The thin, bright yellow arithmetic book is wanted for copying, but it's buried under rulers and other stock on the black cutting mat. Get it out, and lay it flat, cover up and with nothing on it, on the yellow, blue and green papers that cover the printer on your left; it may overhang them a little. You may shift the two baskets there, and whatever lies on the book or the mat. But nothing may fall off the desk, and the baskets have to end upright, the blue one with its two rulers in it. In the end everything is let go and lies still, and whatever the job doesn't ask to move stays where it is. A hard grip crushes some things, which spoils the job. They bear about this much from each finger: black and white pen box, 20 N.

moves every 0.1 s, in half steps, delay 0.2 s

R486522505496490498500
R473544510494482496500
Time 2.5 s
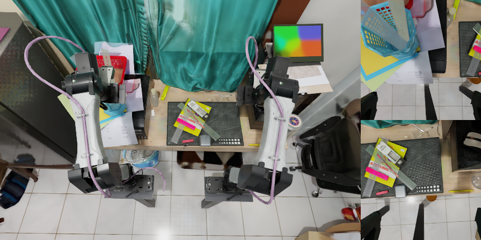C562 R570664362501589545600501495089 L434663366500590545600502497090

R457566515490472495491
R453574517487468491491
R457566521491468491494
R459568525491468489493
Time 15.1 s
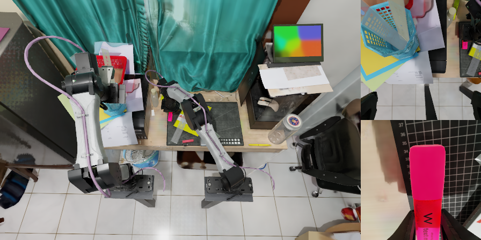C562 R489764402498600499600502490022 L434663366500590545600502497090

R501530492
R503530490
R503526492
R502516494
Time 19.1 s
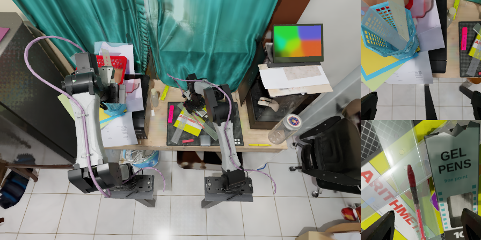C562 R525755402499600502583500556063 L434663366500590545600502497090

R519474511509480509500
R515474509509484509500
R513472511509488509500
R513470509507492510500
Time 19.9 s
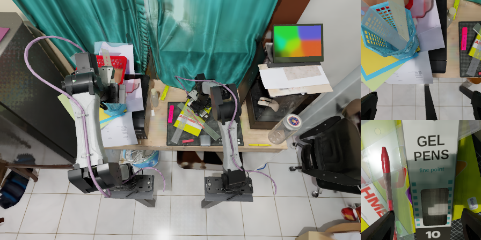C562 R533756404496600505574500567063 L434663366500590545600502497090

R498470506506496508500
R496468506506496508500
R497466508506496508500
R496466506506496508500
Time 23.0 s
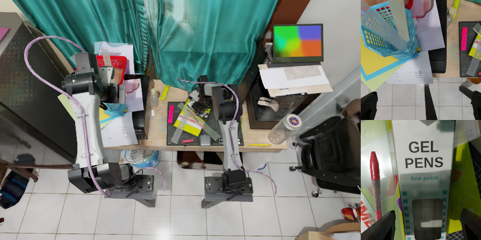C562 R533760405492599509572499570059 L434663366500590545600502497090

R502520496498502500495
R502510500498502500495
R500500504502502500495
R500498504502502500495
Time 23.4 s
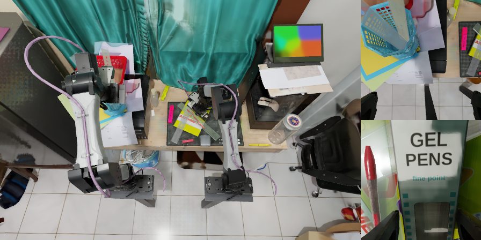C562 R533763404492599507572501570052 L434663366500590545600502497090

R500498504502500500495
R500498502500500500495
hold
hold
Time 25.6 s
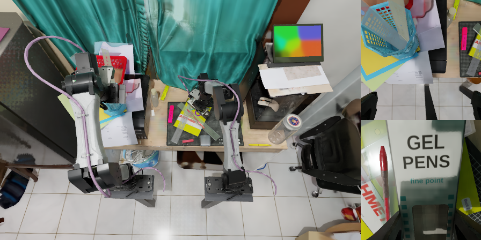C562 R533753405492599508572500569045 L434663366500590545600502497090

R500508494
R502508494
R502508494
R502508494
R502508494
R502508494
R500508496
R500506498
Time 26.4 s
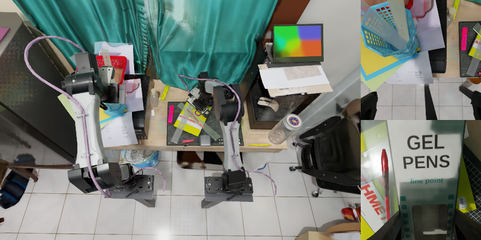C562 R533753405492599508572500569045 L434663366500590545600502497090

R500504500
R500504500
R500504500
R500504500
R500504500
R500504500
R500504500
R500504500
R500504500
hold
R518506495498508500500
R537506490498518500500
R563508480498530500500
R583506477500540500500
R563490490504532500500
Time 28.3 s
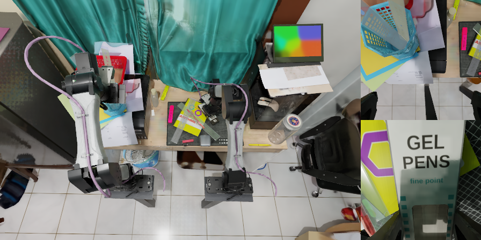C562 R549760397494600503587504549045 L434663366500590545600502497090

R574472505512538495500
R562474502510532495500
R568472502510534495500
R574470503512536495500
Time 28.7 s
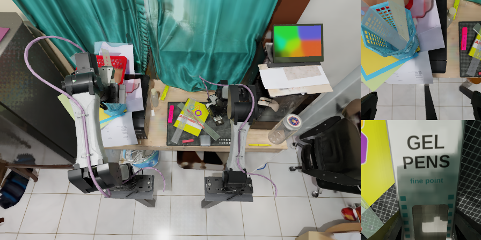C562 R559760394494600504594504533045 L434663366500590545600502497090

R560470504510530495500
R564474504510532495500
R564480504510534493500
R550480505510528493500
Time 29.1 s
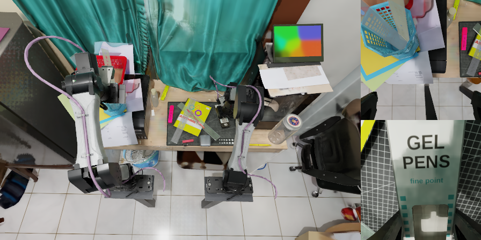C562 R567760392495600504598504519045 L434663366500590545600502497090

R544490505508524494500
R541494507510520493500
R535498510508516496500
R526506504506510496500
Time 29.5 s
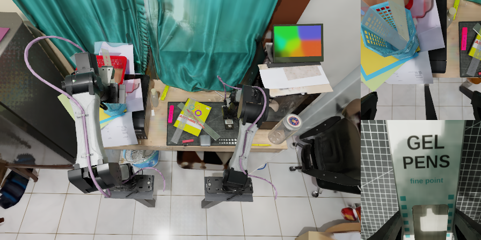C562 R574761391497600506600503504045 L434663366500590545600502497090

R520512505506506496500
R514520503504502496500
R510524499
R510526495
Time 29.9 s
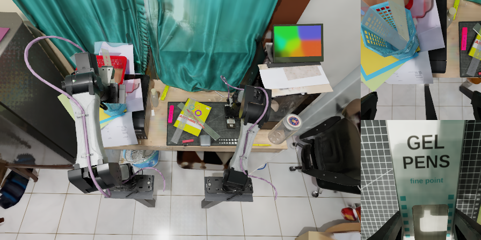C562 R577762392498600509600502500045 L434663366500590545600502497090

R510524495
R512522497
R512520497
R510516495
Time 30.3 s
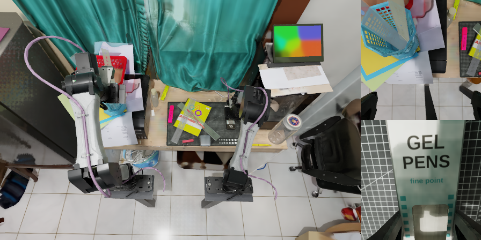C562 R577765392498600509600502499045 L434663366500590545600502497090

R508510497
R508506497
R508506497
R508506496
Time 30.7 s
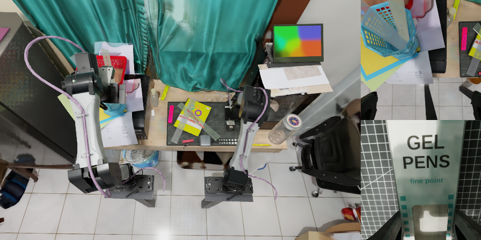C562 R578766392498600509600502499045 L434663366500590545600502497090

R506506496
R506506496
R504504496
R504502496
hold
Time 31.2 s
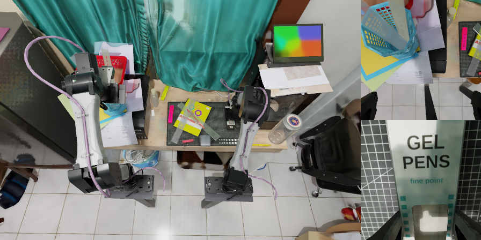C562 R578767392499600509600501499045 L434663366500590545600502497090

hold
hold
hold
hold
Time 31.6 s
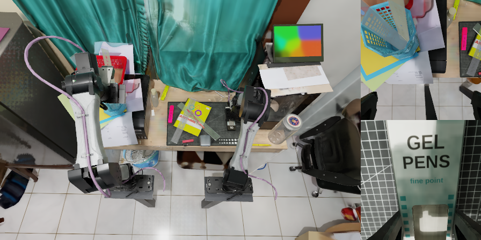C562 R579767391499600509600501499045 L434663366500590545600502497090

R498500500500500500536
R498500502500500500536
R500500502500500500519
R498500500
R498500500
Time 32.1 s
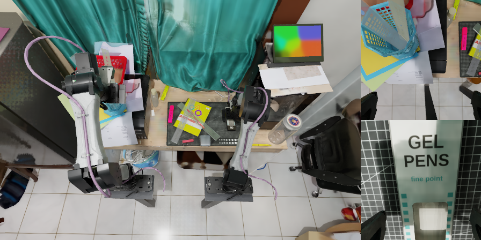C562 R579767391499600509600501499080 L434663366500590545600502497090

hold
R503484508 L496504502498508504500
R503470516 L494508506497518508500
R505454520 L489516511495530514495
R506438528 L487522515491540517495
R497430520502496500500 L483524517491546521494
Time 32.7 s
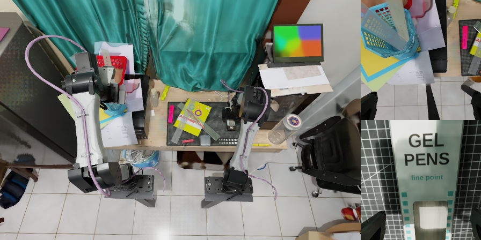C562 R579766392499600508600501499080 L434664366500590543599505491088

R485422513502490498500 L483524519491550521494
R470430502502478498500 L483520519493552522494
R456440497502466498500 L483518519495554522494
R441456486500458498495 L483516521495554522494
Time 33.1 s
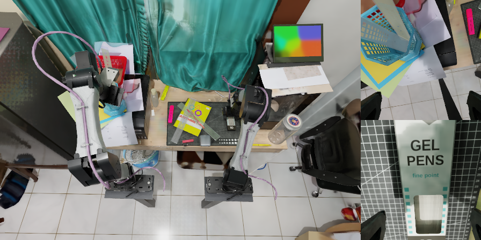C562 R578761392499600506600501502080 L431669369499593537594513469080

R434470472498454498495 L481516521495554522494
R434474470498454498494 L481516521493554522494
R438470478500454498494 L479514521493554522494
R439466486504454498494 L477514519496554524494
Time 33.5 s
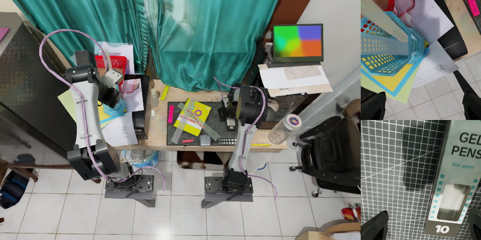C562 R568759387498600503597501523074 L429673371499594533582519446071

R439466488504454498494 L475516520494552524494
R439468486504454498494 L475516518494552524494
R439470488504454498494 L475518518492552525494
R441472486504454500494 L475518518494552524494
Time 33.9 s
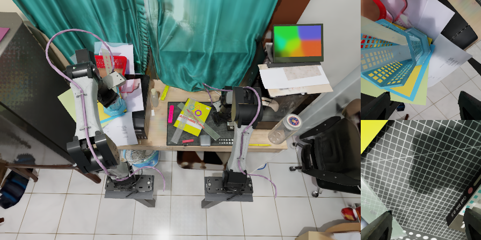C562 R559759383498600500589502545065 L427676374498596530563524426063

R445474487504456500495 L475514518493550522494
R460474497506468500500 L481508513495538518494
R466478502508478499500 L483506511497530514494
R472480504508486499500 L487504509497522512494
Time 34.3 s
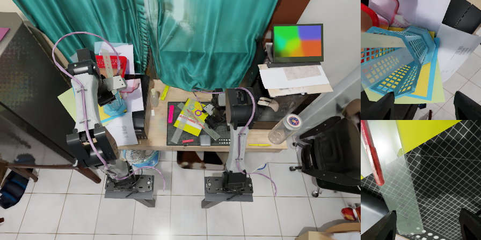C562 R550759378499600497578503563058 L424679377494596527541527413054

R472480504508490501500 L488504507497520510494
R474480506508492501500 L490504507497516508494
R476480508508494501500 L490504505496514506494
R476478508508496501500 L492502504498512506494
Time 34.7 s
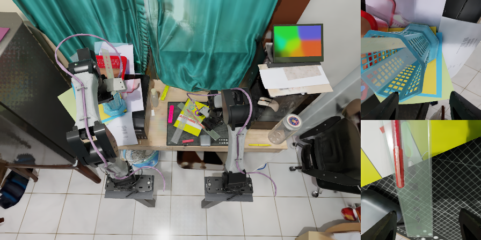C562 R547760377500600497574502567058 L423680378492596526531527409046

R476478508508496501500 L492502504498512504494
R476480506506498502500 L492504504496510504494
R483478509506498502500 L494504502496508504494
R487478511506500502500 L494502502496504502494
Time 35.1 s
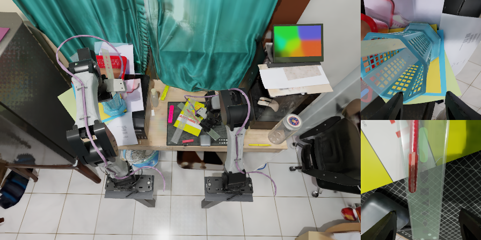C562 R544760376500600497572502570058 L423681378492596526525528407037

R491478511506502502500 L494500502498502502495
R493478512506502502500 L496498500
R493478510506502502500
R493478512508502501500
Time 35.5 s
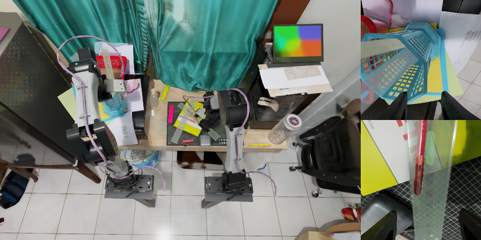C562 R543760376500600497571502570058 L422681379491596526523527407031

R493478510506502502500
R495484508
R498494502
hold
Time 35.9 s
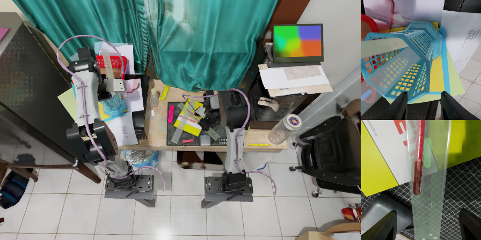C562 R542757378499600500572500570058 L422681379490596526523528407031

hold
hold
hold
hold
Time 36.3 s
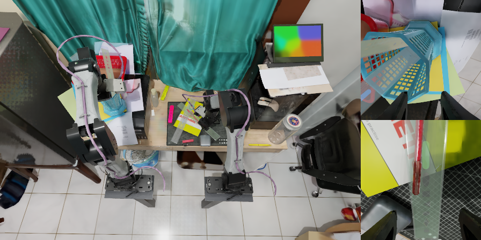C562 R542757378499600501572500570058 L422681379490596526523527407031

hold
R500520498 L500516502500502500500
R500538498 L498532504
R500548498 L498546506
R500558496498502500500 L499554510500504500500
R500550494 L497548516
R500536494 L495546518
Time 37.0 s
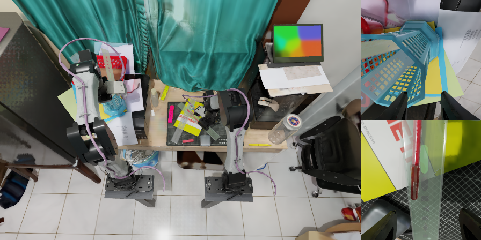C562 R542761378499600501572500569058 L422686379491597524522525406031

R500526496 L497540518
R500524494 L499536514
R499524492 L499526510
R501524490 L500520506
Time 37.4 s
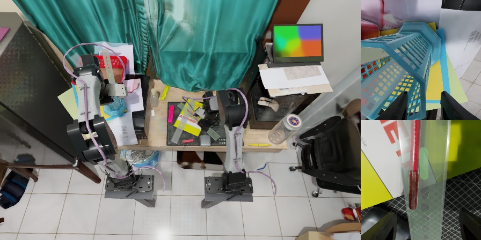C562 R542762379499600502572499569058 L421691381491596525521526406031

R501524488 L502516504
R501520490 L502516502
R500512494 L502516500
R500504500 L504516500
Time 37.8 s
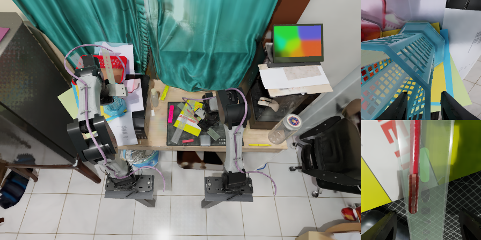C562 R542765377499600500573500569058 L421692382490596526521527406031

L504516498
L504512498
R500500500500500500495 L502506500500500498495
R500500500500500500495 L502502502502500498495
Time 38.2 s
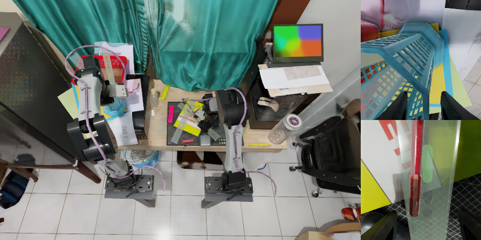C562 R542765377499600500573500569058 L421694381491596525521527406031

R500500500500500500490 L502502502502500498490
R500500500500500500490 L502502500500500498490
R500500500500500500490 L502500500500500498490
R500500500500500500490 L502498500500500498491
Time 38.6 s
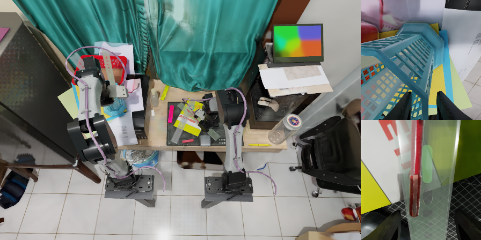C562 R542765378499600500573500569046 L421694381491596525521527406019

R500500498500500500490 L500498500500500500492
R500500500500500500490 L500498500500500500494
R500500498500500500495 L500498500500500500495
R500500500500500500495 L500498500500500500495
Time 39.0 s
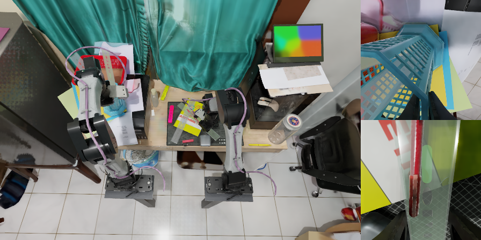C562 R542765378499600500573500569038 L421694381491596526521527406005

R500500498500500500495
R500500500500500500505
R500494500 L500490502500500500505
R500490500 L500484502
R500480500 L498476502
R500468500 L498470502
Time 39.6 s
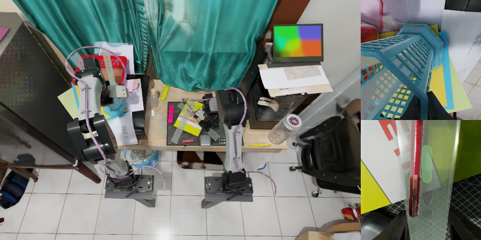C562 R542765378499600501573500569038 L421694381492596525521526406005

R500456500 L498464504
R500442500 L498462506
R498446504 L498470506
R498456506 L498480506
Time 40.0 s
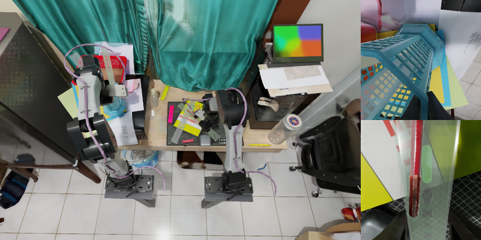C562 R543764376500600499573501569038 L421691381492597523521525405005

R498468506 L498486504
R500474506 L498486506
R498474506 L499484508506500502500
R499474508 L499484510506500502500
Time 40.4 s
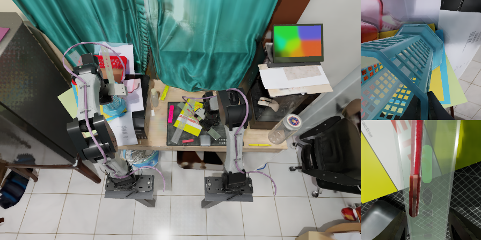C562 R543761376500600499573501569038 L421691380492597523522524405005

R499476510 L499486508506500502500
R499484508 L498488506
R500492504 L500494504
L500494504
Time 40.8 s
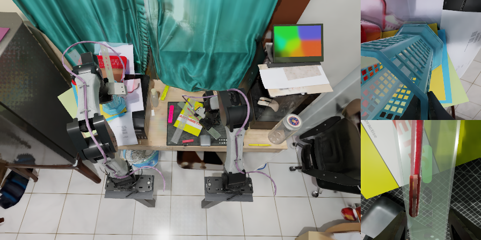C562 R542758377499600500573500569038 L421689381492597524521525406005

L500494504
L500494504
R500500504 L500496502
R500500504
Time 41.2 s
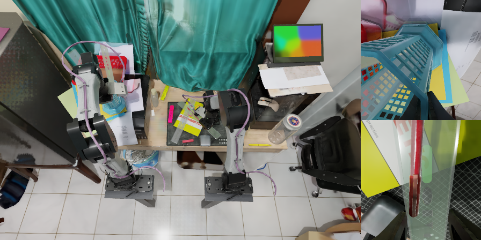C562 R542758377500600500573501569038 L421689381492597524521526406005

R500500504
R500500504
R500500504
R500500504
R500500504
R498500504
R500500504
R500500504
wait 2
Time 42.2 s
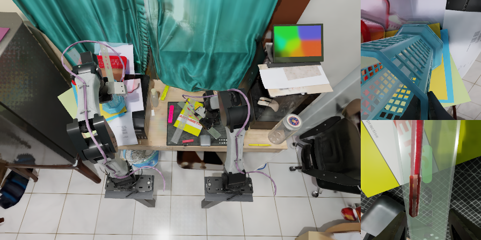C562 R542758377500600500573501569039 L421688382491596526521527406005

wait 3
R506500502500508500500 L516502499
R514502501500516500500 L532502498
R518502501500522500500 L546502497
R522502499498526500500 L558502496
R524502496498528498500 L556502496
R524502494498530498500 L554502495498492502500
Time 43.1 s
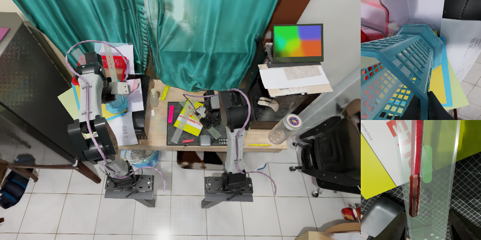C562 R544758377499600500577500563039 L428688382493596526519527406005

R524504494498530498500 L550502499498492504500
R526504492498530500500 L550502501498492504500
R526504492496530500500 L547504509498490504500
R525504490496530500500 L543504517498490504500
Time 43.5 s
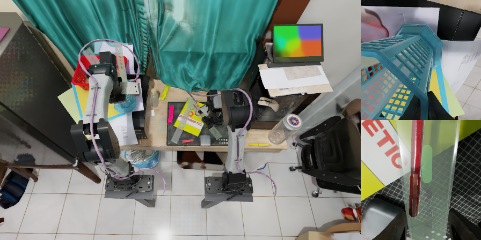C562 R547758378499600500585500552039 L438688382494596526518527405005

R523504490496530498500 L534504532498490504500
R523504488496530498500 L525504549498490504500
R523506488496530498500 L514504561498492504500
R525506486496530498500 L506506562496492504500
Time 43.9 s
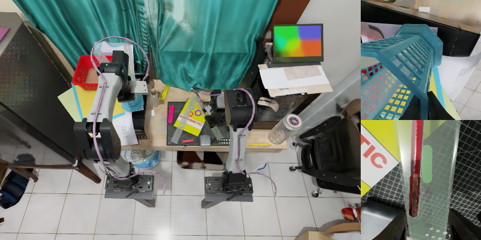C562 R550758378499600500591501541039 L445688384494596527519528406005

R525506486496530498500 L500506562496494504500
R525508486496530498500 L498508560496494504500
R523510487494530498500 L498510558494496504500
R523510485494530498500 L496510558494496504500
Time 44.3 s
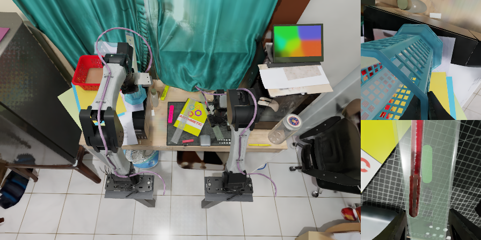C562 R554758378499600500596501527039 L447687396494596528521529407005

R521514485494530498500 L496510558494496504500
R521516485494530498500 L496512556494496504500
R517518485494530498500 L493514555492496506500
R517522485494530498500 L493516551492496506500
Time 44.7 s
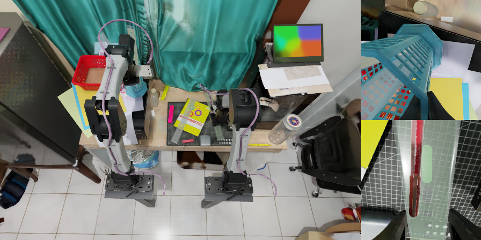C562 R556758378499600500599501513039 L448687406494596529521529407005

R511522485494522498500 L492518533492496504500
R515534485494516498500 L493524518490496505500
R517544483492510499500 L493528512490498505500
R517548481492506499500 L493530516492496504500
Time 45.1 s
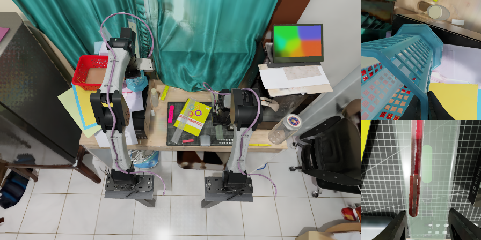C562 R558758378499600501600501502039 L448687413494596528521529407005

R513548481492504499500 L493532512494496504500
R507542486494502498500 L491532509494496504500
R505540488 L491530509496496506500
R505540486 L492534506496496506500
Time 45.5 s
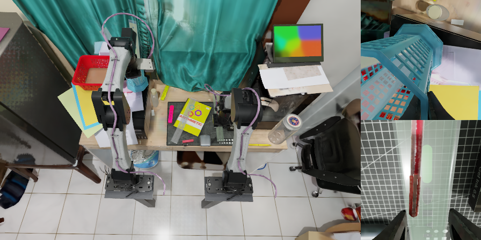C562 R560762378499600500600501500039 L448689414494596527521528406005

R505540486 L492538506494498504500
R505538486 L492534504494496504500
R505532486 L492524506496496504500
R505526486 L492524506496496504500
